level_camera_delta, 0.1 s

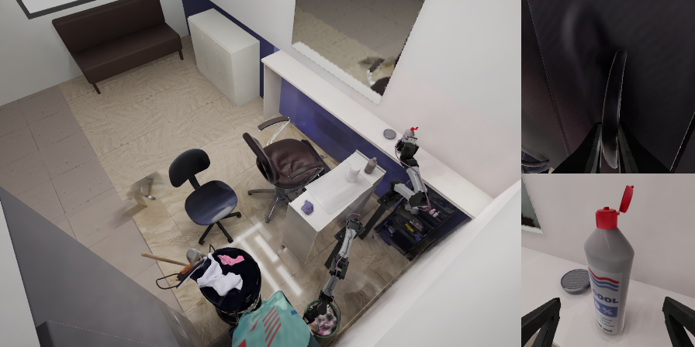R 1047 1526 1335, 45 15 88, 89 1 -45, 89. L 268 2052 248, -75 37 -55, -31 -93 -19, 13. Camera 2139, 0 82 57, 100 0 0

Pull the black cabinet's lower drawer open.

R500500500500500500501 L507502505506498498487
